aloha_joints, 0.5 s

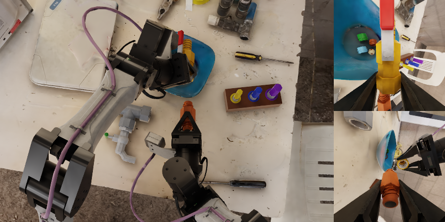R joints 48 105 30 53 39 -81, 343 -5 97, 95 11 -30, 29 14 95, 33. L joints -17 118 88 -32 26 -40, 452 20 113, 29 -54 -79, 19 -78 60, 40. Camera 142 12 990, 23 4 -97, 17 -99 0
[-0.292, 2.052, 1.540, -0.560, 0.452, -0.697, 0.45, 0.842, 1.840, 0.518, 0.919, 0.686, -1.412, 0.37]

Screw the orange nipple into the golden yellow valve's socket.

[-0.292, 2.052, 1.540, -0.560, 0.452, -0.697, 0.00, 0.829, 1.912, 0.597, 1.094, 0.702, -1.455, 0.00]
